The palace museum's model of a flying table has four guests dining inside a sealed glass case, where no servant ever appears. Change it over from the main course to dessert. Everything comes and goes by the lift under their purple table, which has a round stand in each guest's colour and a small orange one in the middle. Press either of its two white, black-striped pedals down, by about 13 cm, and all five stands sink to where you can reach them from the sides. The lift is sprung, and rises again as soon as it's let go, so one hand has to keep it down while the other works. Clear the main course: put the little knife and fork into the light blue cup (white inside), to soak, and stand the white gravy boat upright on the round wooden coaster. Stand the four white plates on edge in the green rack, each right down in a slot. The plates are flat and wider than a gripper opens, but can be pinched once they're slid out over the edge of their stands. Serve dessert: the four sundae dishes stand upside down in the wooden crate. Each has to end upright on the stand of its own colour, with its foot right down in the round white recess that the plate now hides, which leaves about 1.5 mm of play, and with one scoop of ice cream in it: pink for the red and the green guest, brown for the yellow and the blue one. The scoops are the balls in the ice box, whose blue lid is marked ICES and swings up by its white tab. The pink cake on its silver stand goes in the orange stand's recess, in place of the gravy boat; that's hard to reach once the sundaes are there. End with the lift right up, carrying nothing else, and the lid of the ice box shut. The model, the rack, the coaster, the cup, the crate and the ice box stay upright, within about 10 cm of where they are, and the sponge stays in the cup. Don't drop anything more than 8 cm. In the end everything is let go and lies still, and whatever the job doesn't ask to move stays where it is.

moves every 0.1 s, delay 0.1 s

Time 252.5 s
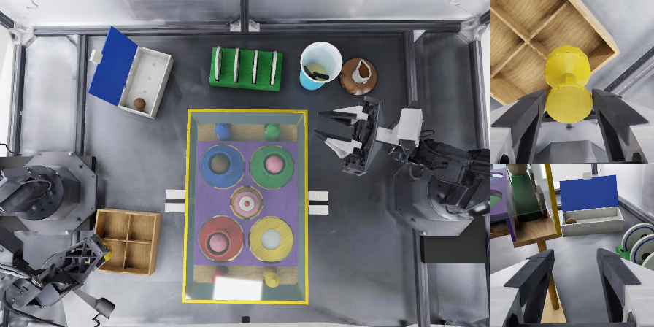C585 R535660287404496529529511595033 L418680216500600501425501434035

R482443548506496527500 L538450542496481476490
R478444546508492526500 L542455553496476472490
R475445545511487525500 L540460563496470470490
R474447543514484525500 L536465567496467469490
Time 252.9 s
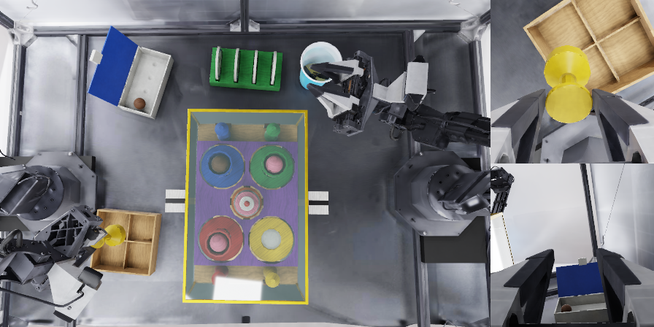C585 R528641304410464523520513597033 L430665230526596500444515419035

R474455531513487519500 L531470571498465469490
R473462519511490513500 L529472573498464468490
R474471507506494506500 L529472574499464467490
R476476500504497503500 L530471574499465466490
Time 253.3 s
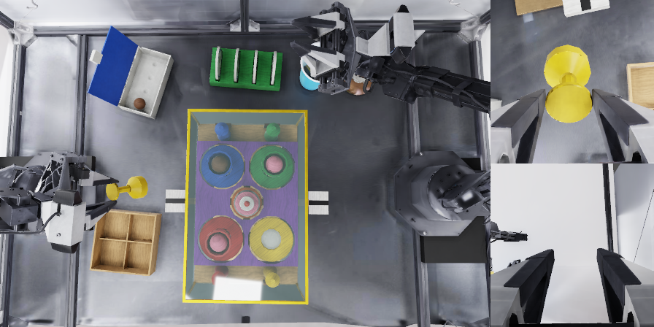C585 R519628315417445505504503600033 L441656255557581515492524403035

R485483497 L533467570500471465490
R492488497 L536464567501476464490
R498492499 L542460562502483465490
R499493500 L547458556503490466490
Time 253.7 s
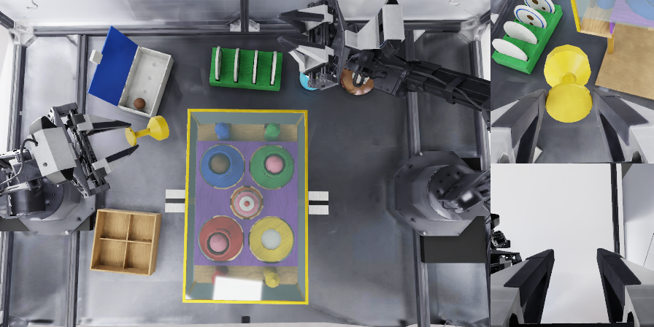C585 R515625315417444502502501600033 L453646279576552539536516408035

R499492499 L552454550504497466490
R499492500 L555450547504502466490
R500493499 L558446544505507465490
R500494498 L560445541507511464490
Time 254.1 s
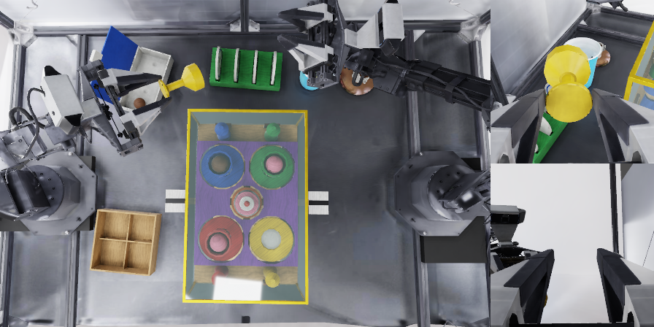C585 R514624315417444502502501600033 L471634296588520543544501410035

R500495498 L561449538509517463490
R500496498 L560454536510520461490
R501496498 L551467529510523460490
R501497499 L543479523511524460490
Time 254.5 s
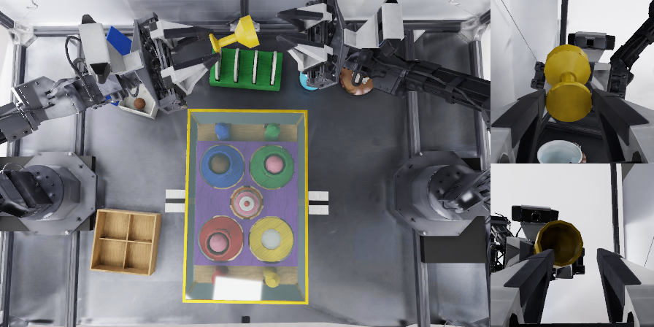C585 R514624315418443502502501600033 L493622309595479524523494403035

L527488514509519468490
L514492508508514475490
L504489504505507484490
L498486502503503491490
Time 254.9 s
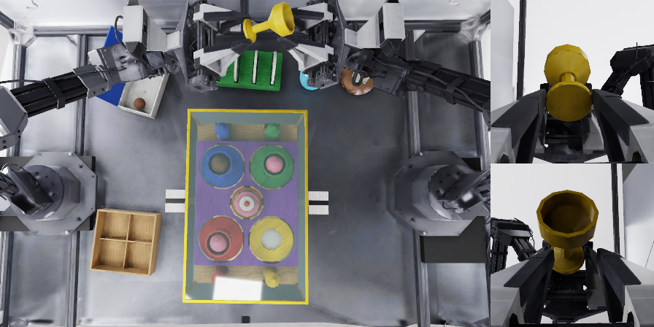C585 R514623315418443502502500600033 L504623313586448501499497400035

L496483502503500495490
L496483502502499496490
L496484503502499496490
L496484503502499496490
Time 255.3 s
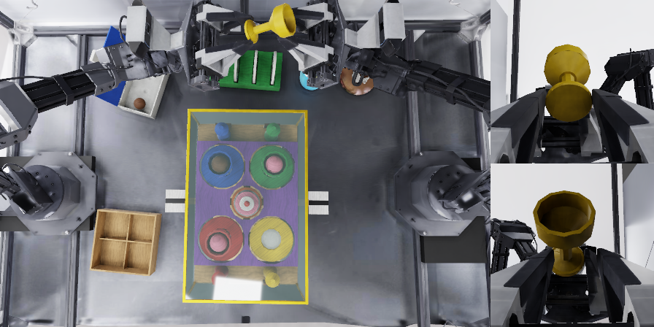C585 R514623315418443502502500600033 L504623313584446499497497400035

L497486502502499496490
L497490501
L498492499
L498494499
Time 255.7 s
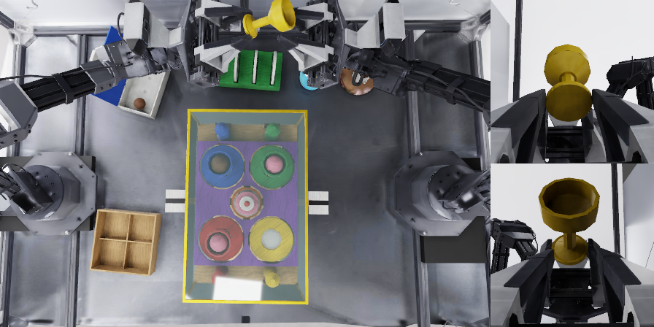C585 R514623315418443502502500600033 L504621314583444499498498400035

L499495499
L499496499
L500498499
hold
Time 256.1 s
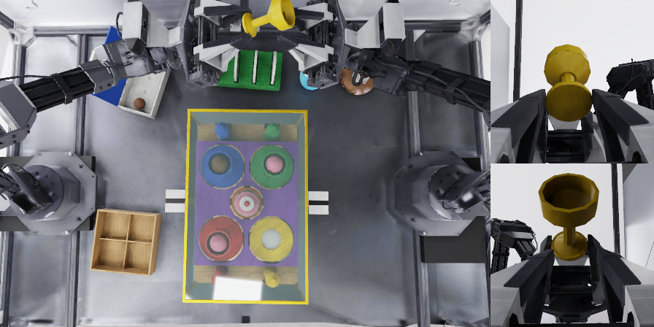C585 R514623315418443502502500600033 L504620314582443499498499400035

hold
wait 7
R493494498499499501500
R485488496498498501500
R481486495
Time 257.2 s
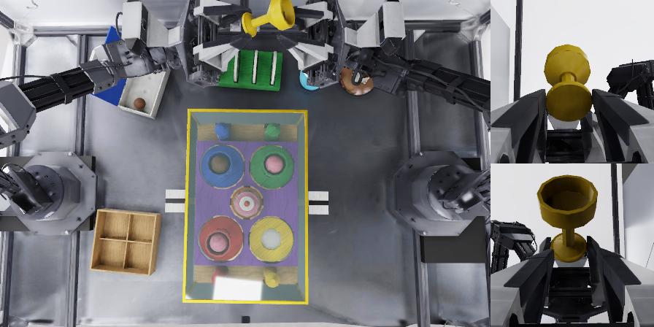C585 R513622315418443502502501600033 L504619314582443499498499400035

R481488495
R484488498
R485488499
R490493500
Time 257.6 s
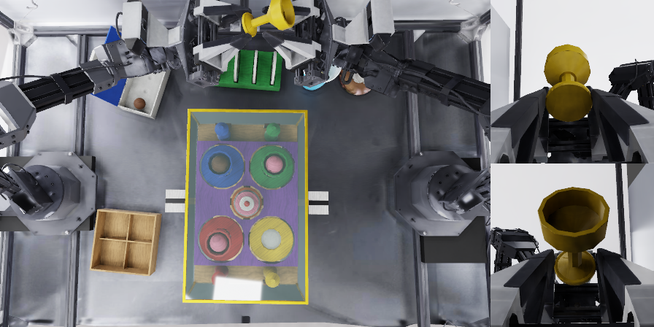C585 R507617314418442501500502600033 L504619314582443499498499400035

R495497500
R498500500
hold
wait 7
R499501501500500500468
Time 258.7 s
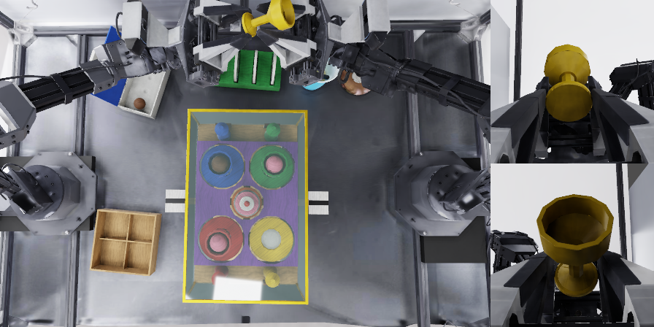C585 R506616314418442501500502600033 L504619314582443499498499400035

R498502500500500500468
R498502500500500500482
R499501501500500500491
R499502501500500500491
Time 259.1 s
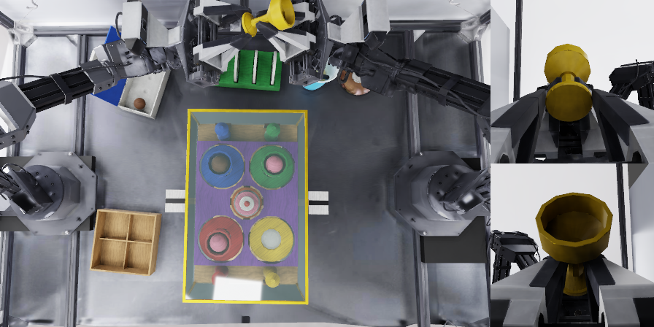C585 R505616314419442501500502600010 L503619314582443499498499400035

R499501500500500500491
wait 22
L500500500500500500518
L500500500500500500518
L500500500500500500513
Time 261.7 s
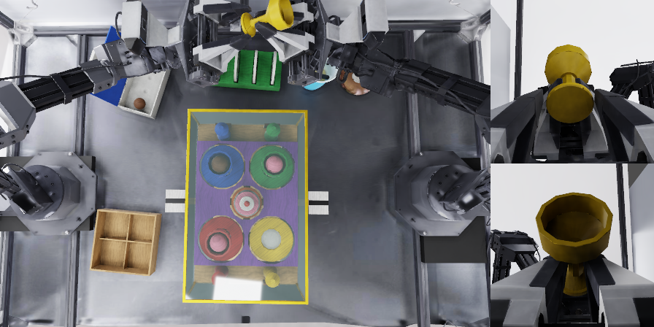C585 R505616313418442501499502600010 L503619314582443499498499400045

R503499504
R503498505
R503499504
R503499504
R502499503
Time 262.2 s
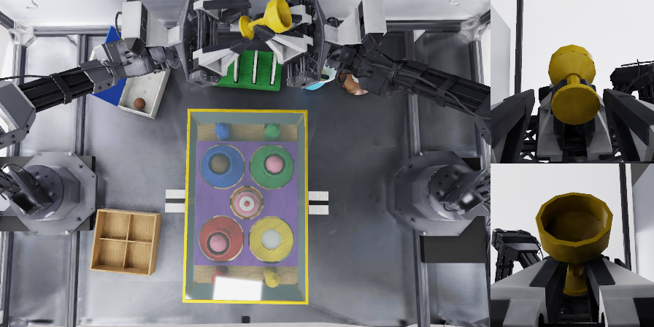C585 R504616313418442501499502600010 L503619314582443499498499400052

R501499501
R506504500 L489507500
R512508500 L478515500
R515510501 L468525502495495509492
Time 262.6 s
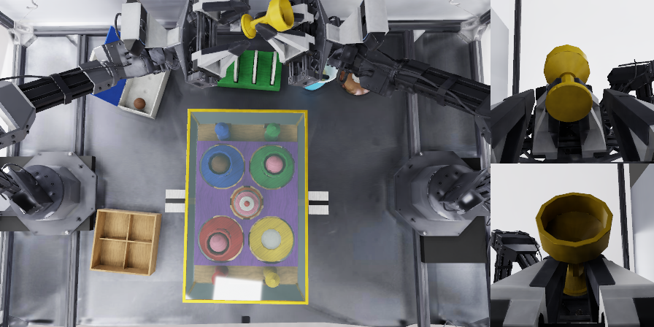C585 R506617313419442501499502600010 L502621313582443498497499400052

R515510500 L462531504490489517492
R509506499 L462536503483482527490
R504501498 L464545501478479533494
R502499498 L462552501475476537500
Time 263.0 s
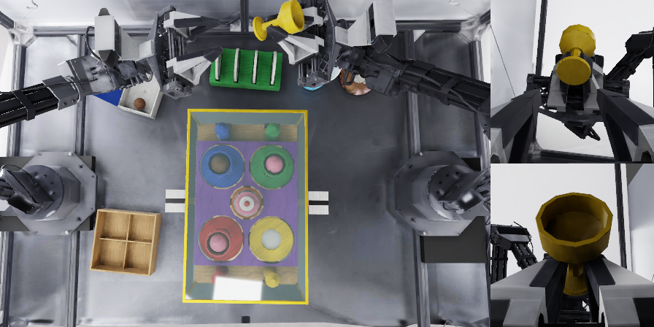C585 R510620314419442501500502600010 L490630314591463517513488402041

R501500498 L460560499474476538500
R502499498 L456562499472477539500
R501500498 L454563499471477539500
R501499499 L452561498470477539500
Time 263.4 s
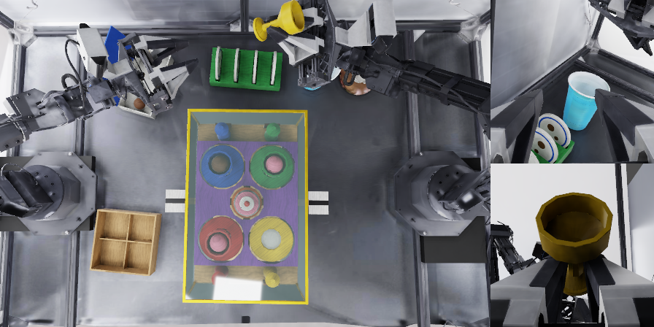C585 R510620314418442501500503600010 L476647315587515547549474417040

R501497499 L452559495469479539500
R501498499 L454551492469481538500
R501498499 L455543492469482538500
L457539490469483538500
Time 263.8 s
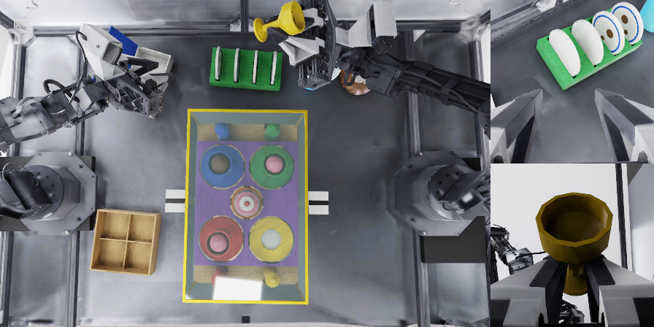C585 R510620314418442501500502600010 L458666313554568550580479443040

L458539490468483539500
L459538491468484538500
L458539494467484537500
L464543498474487528500
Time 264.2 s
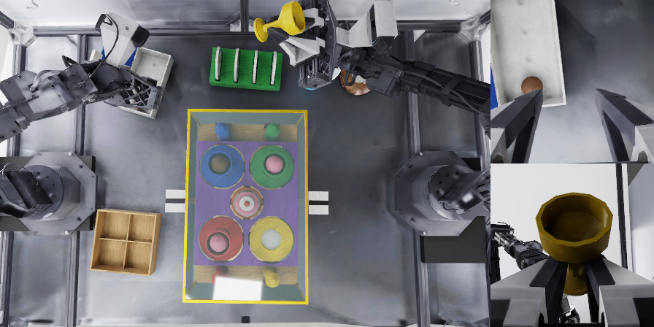C585 R510620313418442501500502600010 L444678309508597525593502463040

L471547500482491520500
L482543502491496511500
L488538502495498506500
L491526500498499504500
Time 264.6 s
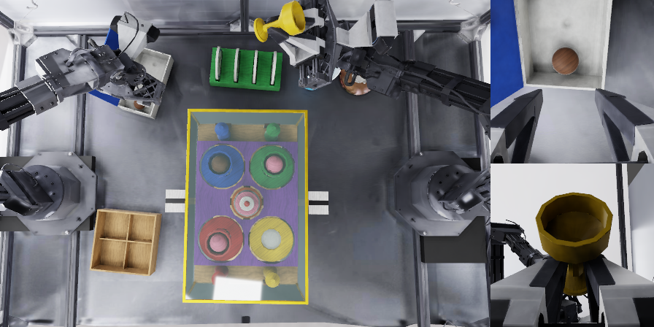C585 R510620313418442501500502600010 L437691309487599506595515471040

L492516499498499503500
L493510499498500503500
L493508499498500503500
L493508499498499503500
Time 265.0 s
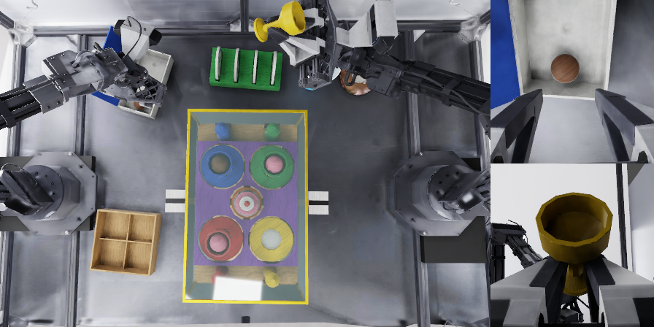C585 R510620313418442501500502600010 L436694309486599506595515471040

L493508499498499503500
L494506499
L496503500
L498501500
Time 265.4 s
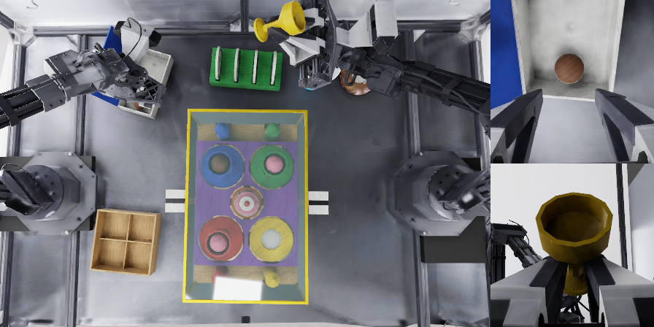C585 R510620313418442501500502600010 L435695309484599505594516471040

hold
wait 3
L499510499
L499519499
L499523500
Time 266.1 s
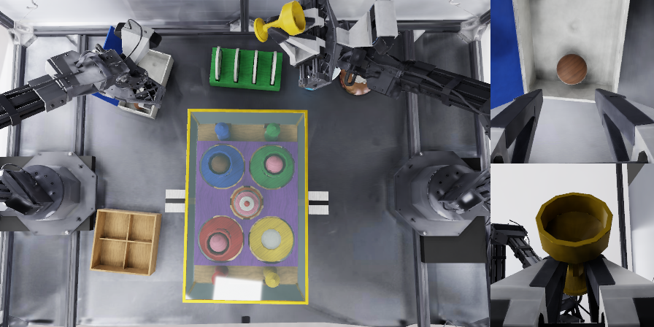C585 R510620313418442501500502600010 L434698309483599504594517471040

L498521500
L498519501
L497518501
L498517501
